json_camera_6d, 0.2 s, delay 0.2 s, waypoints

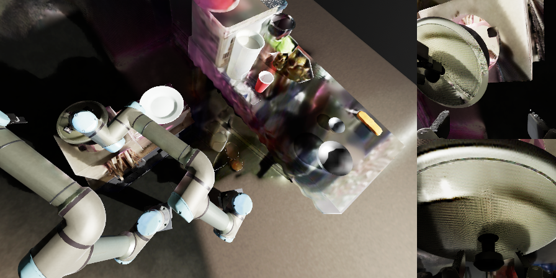R -632 -96 793, -68 -11 73, -49 80 -34, 60. L -765 -54 656, 3 -13 99, -89 45 9, 87. Camera 1185, 9 -34 -94
{"right": {"position": [-0.632, -0.096, 0.793], "rotation": [0.545, 0.586, 0.600, -0.494, 0.802, -0.336], "gripper": 0.060}, "left": {"position": [-0.765, -0.054, 0.656], "rotation": [0.459, 0.882, 0.106, -0.888, 0.452, 0.085], "gripper": 0.087}}

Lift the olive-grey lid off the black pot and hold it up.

{"right": {"position": [-0.635, -0.096, 0.799], "rotation": [0.548, 0.586, 0.597, -0.492, 0.803, -0.336], "gripper": 0.017}, "left": {"position": [-0.765, -0.054, 0.657], "rotation": [0.459, 0.882, 0.105, -0.888, 0.452, 0.087], "gripper": 0.087}}
